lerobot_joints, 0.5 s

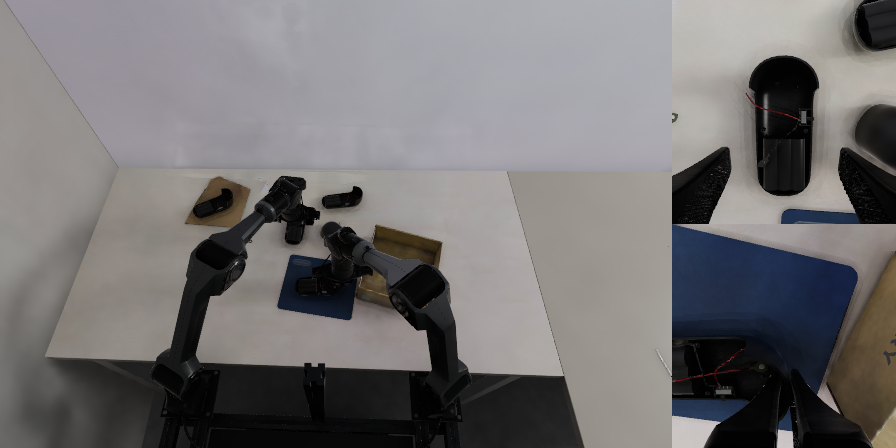R joints 39 116 -76 0 57 36, 286 -66 46, -2 -2 -100, 4 -100 1, 5. L joints -27 130 -112 8 59 -26, 474 84 79, 27 -1 -96, -8 -100 -1, 80. Camera -166 -36 1053, 54 -1 -84, 2 -100 2
{"right_j1.pos": 38.9, "right_j2.pos": 115.6, "right_j3.pos": -76.5, "right_j4.pos": -0.2, "right_j5.pos": 56.9, "right_j6.pos": 36.4, "right_grip.pos": 5, "left_j1.pos": -26.9, "left_j2.pos": 129.6, "left_j3.pos": -112.1, "left_j4.pos": 8.0, "left_j5.pos": 58.5, "left_j6.pos": -25.8, "left_grip.pos": 80}

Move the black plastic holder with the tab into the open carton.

{"right_j1.pos": 36.7, "right_j2.pos": 110.2, "right_j3.pos": -78.6, "right_j4.pos": -0.3, "right_j5.pos": 64.5, "right_j6.pos": 34.2, "right_grip.pos": 0, "left_j1.pos": -26.9, "left_j2.pos": 129.6, "left_j3.pos": -112.1, "left_j4.pos": 8.0, "left_j5.pos": 58.5, "left_j6.pos": -25.8, "left_grip.pos": 81}
